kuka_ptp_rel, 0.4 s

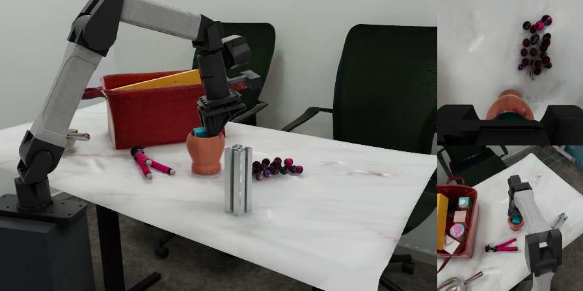R joints -43 120 103 -63 4 19, 302 -275 87, 10 -17 -98, -89 -46 0, 37. Camera -736 -593 432, 91 26 -32, 27 -96 -1

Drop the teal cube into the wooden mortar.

PTP_REL {A1 0.03, A2 -0.83, A3 2.40, A4 -0.68, A5 -0.29, A6 0.13}
GRIP(48.3)
